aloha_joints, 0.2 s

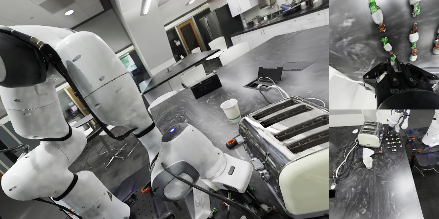R joints -28 32 -6 -144 -26 195 16, 442 -240 16, 27 -12 -96, 40 92 0, 21. Camera 309 -533 512, 13 94 -31, 84 -27 -47
[-0.495, 0.554, -0.107, -2.518, -0.452, 3.402, 0.274, 0.24]

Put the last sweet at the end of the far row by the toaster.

[-0.495, 0.551, -0.108, -2.523, -0.452, 3.403, 0.273, 0.05]
